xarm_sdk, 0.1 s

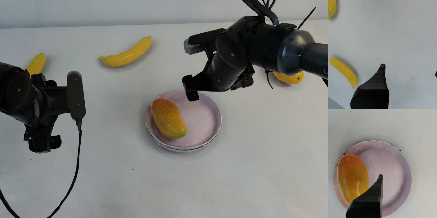R 426 -46 100, 39 8 -92, 28 -96 3, 91. L 333 286 116, 40 7 -91, -90 -16 -41, 80. Camera 1 42 564, 62 3 -78, 1 -100 -4
right.set_servo_cartesian([425.6, -45.7, 99.8, 178.0, -23.6, 16.8])
right.set_gripper_position(770)
left.set_servo_cartesian([332.7, 286.2, 116.4, -155.8, 0.1, -80.2])
left.set_gripper_position(680)

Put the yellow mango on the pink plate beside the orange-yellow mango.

right.set_servo_cartesian([444.8, -85.4, 104.9, 178.6, -23.0, 15.0])
right.set_gripper_position(772)
left.set_servo_cartesian([332.5, 286.2, 116.3, -155.8, 0.1, -80.2])
left.set_gripper_position(682)
